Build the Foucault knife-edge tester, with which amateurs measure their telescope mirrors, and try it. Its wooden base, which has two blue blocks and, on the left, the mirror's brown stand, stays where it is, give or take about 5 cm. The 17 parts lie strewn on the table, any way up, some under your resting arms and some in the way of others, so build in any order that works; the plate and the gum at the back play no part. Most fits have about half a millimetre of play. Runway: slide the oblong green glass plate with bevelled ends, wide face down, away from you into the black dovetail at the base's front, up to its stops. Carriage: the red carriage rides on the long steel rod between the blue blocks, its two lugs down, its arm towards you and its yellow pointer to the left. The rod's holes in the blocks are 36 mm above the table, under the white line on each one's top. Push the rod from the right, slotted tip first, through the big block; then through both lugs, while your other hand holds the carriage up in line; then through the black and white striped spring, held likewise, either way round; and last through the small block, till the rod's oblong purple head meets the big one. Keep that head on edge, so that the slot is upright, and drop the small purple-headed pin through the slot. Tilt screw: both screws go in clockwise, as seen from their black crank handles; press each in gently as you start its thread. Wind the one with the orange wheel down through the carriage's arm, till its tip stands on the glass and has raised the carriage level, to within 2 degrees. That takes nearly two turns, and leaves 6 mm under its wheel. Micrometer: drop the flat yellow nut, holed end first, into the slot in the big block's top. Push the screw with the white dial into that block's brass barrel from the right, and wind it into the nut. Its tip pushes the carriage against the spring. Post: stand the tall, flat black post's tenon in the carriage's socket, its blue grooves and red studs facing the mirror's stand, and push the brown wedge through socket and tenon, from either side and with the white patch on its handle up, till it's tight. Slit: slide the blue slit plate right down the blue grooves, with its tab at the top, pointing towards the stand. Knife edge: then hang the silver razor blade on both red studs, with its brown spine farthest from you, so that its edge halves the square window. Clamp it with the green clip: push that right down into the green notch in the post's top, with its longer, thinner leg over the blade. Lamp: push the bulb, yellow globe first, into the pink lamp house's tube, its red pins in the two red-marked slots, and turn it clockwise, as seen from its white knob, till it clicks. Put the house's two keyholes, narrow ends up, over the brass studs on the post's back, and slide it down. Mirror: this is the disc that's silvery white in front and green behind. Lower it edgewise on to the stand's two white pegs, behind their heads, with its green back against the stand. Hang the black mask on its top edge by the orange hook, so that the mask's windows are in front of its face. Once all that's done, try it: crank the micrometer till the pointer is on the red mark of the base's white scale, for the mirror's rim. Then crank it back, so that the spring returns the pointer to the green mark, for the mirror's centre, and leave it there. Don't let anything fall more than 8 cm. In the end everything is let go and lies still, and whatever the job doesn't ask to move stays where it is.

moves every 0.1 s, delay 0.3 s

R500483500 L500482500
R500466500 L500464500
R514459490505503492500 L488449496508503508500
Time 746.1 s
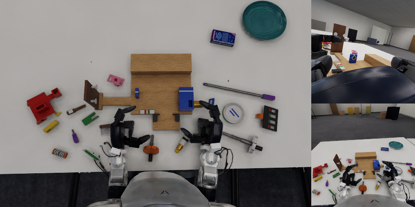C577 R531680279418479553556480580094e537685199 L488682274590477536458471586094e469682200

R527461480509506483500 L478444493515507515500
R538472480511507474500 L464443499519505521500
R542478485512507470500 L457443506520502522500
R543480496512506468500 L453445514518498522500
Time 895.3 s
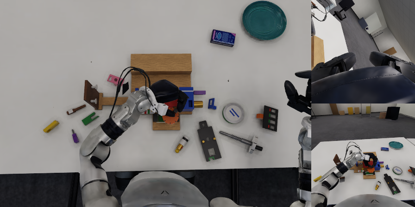C577 R576615289420504560530416546021e586634213 L518680282537577447585495552013e457660253

hold
L503501499
L506502497
L506502494
L504501492
L501501494
L499501494
L498501494
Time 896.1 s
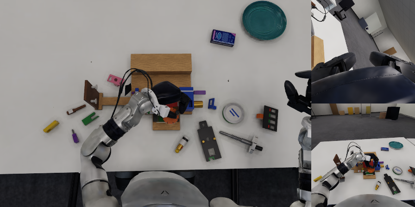C577 R576615289420504560530416546021e586634213 L519680281536576447586495551013e458661252

L499501494
L499501498
hold
hold
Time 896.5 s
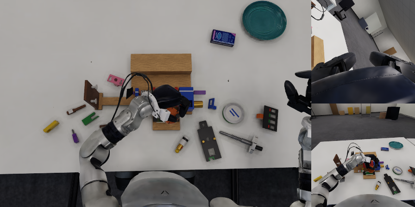C577 R576615289420504560530416546022e586634213 L519680278537576447586495551013e456662251

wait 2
L499501501500499501522
L499501501500499501522
L499501501500499501515
L500500500500500500510
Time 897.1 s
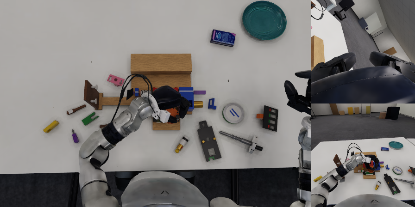C577 R576615289420504560530416546022e586634213 L519680277537576447586495551013e456662251

L500500500500500500508
L500500500500500500506
L500500500500500500505
L500500500500500500505
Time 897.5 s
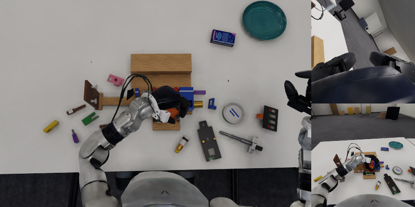C577 R576615289420504560530416546022e586634213 L519680277536577447585495552022e456662251

L500500500500500500505
L500500500500500500505
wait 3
L497490503
L495479505
L482469505499498497500
L472464502498496495500
L456463498498491493500
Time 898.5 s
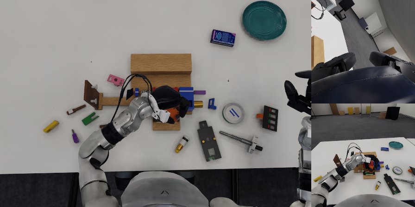C577 R576615289420504560530416546022e586634213 L518679278536577447585496552024e455661251

L448463494498488493500
L440466493499484494500
L440469492500482495500
L437475493500477498500
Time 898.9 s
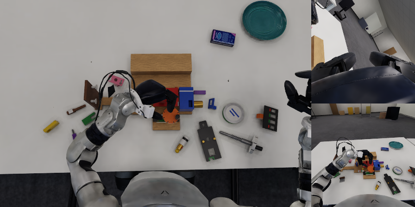C577 R576615289420504560530416546022e586634213 L506669280543575450580494559024e447658248

L435480493500474500500
L434488494499471503500
L433493495499468504500
L433500497499466506500
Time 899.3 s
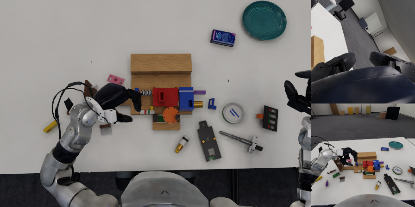C577 R576615289420504560530416546022e586634213 L482661278556574461562494578024e432654235

L434504498499465507500
L434512498499465508500
L432518499499464510500
L432525499499464511500
